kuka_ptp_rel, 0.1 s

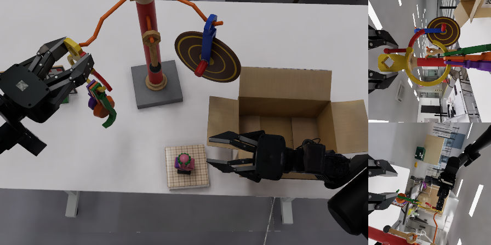R joints -20 -40 51 -89 -28 -32 45, 363 -5 227, 4 100 0, 96 -4 28, 33. L joints -72 90 -101 -124 -111 24 -5, 466 246 360, 83 -56 -4, 56 83 0, 45. Camera 137 33 861, 40 4 -91, 9 -100 0

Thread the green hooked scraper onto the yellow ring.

R: GRIP(33.1)
L: PTP_REL {A1 -0.07, A2 -0.89, A3 0.06, A4 0.55, A5 0.07, A6 -0.08, A7 -0.30}
L: GRIP(0.0)
